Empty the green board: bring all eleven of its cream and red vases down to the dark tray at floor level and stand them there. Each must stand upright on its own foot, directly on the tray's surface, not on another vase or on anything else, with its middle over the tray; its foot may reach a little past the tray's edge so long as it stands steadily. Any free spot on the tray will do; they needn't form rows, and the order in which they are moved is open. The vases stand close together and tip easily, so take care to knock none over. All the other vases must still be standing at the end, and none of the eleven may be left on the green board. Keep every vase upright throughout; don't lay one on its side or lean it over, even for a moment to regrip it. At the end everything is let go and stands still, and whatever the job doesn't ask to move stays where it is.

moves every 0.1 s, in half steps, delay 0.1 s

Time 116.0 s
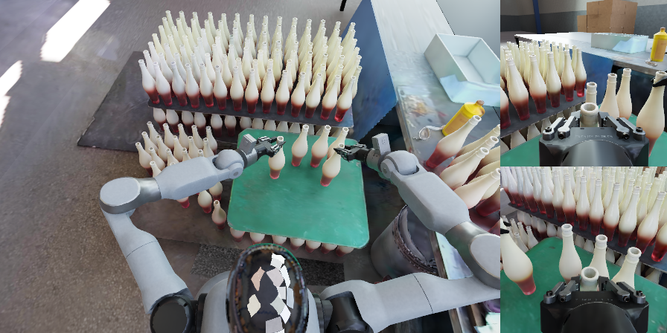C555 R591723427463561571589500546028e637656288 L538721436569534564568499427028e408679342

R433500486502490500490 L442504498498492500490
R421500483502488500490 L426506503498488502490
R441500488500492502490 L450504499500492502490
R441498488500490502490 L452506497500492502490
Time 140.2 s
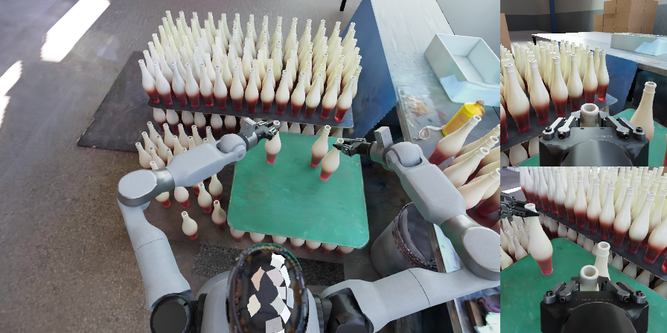C555 R591722432455560566582499557028e639662294 L534721458563534570575500434028e418679348

R439500482498492502490 L444502496500494500490
R439500484500492500490 L444502496500494500490
R437500486500494500490 L440502496500492500490
R437500488500492500490e489480511 L442502496500492500490
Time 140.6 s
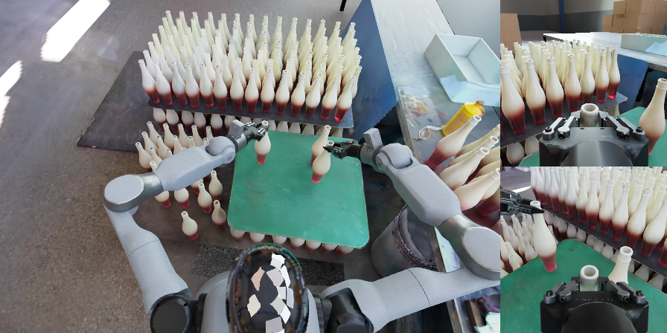C555 R580722430452560564580500560028e638661295 L522721458559534573578499438028e410679343

R431502486500492500490e485476515 L438502496500492500490
R429502486500492500490 L432502496500492502490
R427502485500490500490 L428502497500490502490
R447500489502492500490 L450502497500494500490
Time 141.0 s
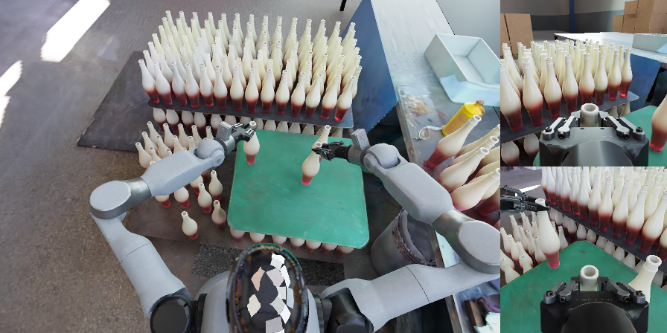C555 R568722427450561561577500563028e635658297 L508721457554534577582500443028e403679338

R445502489502494502490 L452504495498494500490
R435502490500494502490 L441504494498492500490
R421500485500490502490 L426502497500490500490
R443500490500492500490 L448504495500492500490
